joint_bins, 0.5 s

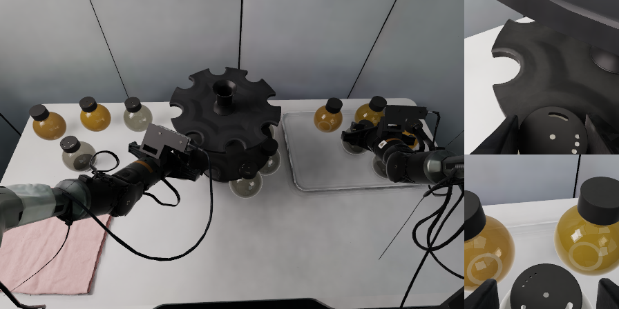R joints -6 109 -44 1 -29 -2, 461 -356 102, 85 -9 -52, -10 -100 1, 61. L joints -27 99 -37 -1 -26 1, 381 112 132, 76 -39 -53, -46 -89 -1, 41. Camera 1 16 687, 55 -3 -84, -3 -100 2

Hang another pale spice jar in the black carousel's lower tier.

128 127 127 129 131 127 98 106 123 136 127 127 131 91
